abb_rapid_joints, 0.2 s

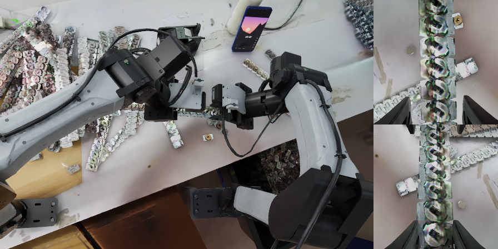R joints -14 86 60 -73 -42 -105, 235 -223 137, 4 67 -74, 100 -5 0, 30. L joints -52 114 98 -54 17 38, 244 -113 142, -3 -44 -90, -100 6 0, 46. Camera 73 -45 756, 20 -16 -97, -4 -99 16
T_ROB_R: MoveAbsJ [-14.5,86.5,59.6,-73.4,-41.6,-105.2], vmax, fine, tool0;
T_ROB_R: g_MoveTo 29.8;
T_ROB_L: MoveAbsJ [-52.0,113.6,98.1,-54.3,17.1,38.4], vmax, fine, tool0;
T_ROB_L: g_MoveTo 46.4;

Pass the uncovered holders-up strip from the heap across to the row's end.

T_ROB_R: MoveAbsJ [-18.4,88.0,60.7,-75.9,-40.6,-109.3], vmax, fine, tool0;
T_ROB_R: g_MoveTo 0.0;
T_ROB_L: MoveAbsJ [-51.1,111.8,98.5,-57.3,17.4,39.4], vmax, fine, tool0;
T_ROB_L: g_MoveTo 45.7;
